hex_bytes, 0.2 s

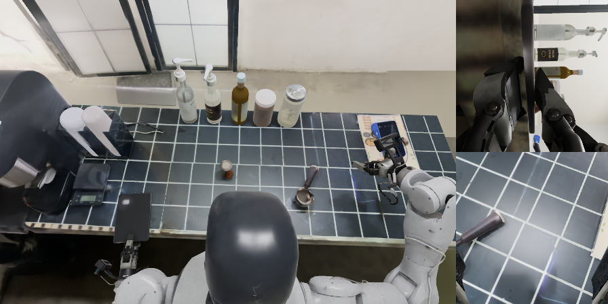R 478 827 417, -29 57 77, 93 -1 36, 121. L -384 1066 187, -7 0 100, 0 -100 0, 7. Camera 1070, -1 89 47, 100 1 0

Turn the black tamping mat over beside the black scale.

7F67E98087DF7C88640007FC86A820800800800FFF
